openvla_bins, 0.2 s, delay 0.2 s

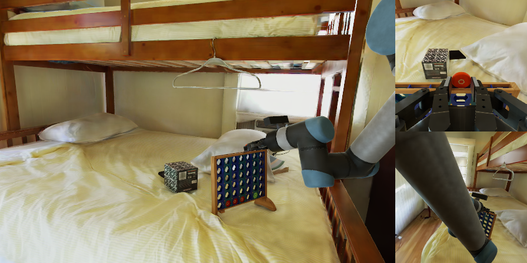R 204 61 891, -49 24 84, 85 -7 52, 29. Camera 484, 3 -98 -19

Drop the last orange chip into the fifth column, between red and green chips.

128 128 128 129 128 127 131
